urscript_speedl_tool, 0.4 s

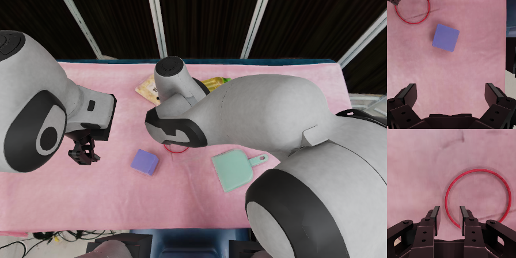R -59 780 335, 0 100 -1, -4 -1 -100, 25. L -236 545 180, 1 100 -4, -6 -4 -100, 85. Camera 846, 0 93 36, 100 0 0

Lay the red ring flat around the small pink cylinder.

speedl(in_tool([-0.001, 0.000, 0.000, 0.00, 0.00, 0.00]), a=5) # right
rq_move(181) # right
speedl(in_tool([0.000, 0.000, 0.000, 0.00, 0.00, 0.00]), a=5) # left
rq_move(0) # left
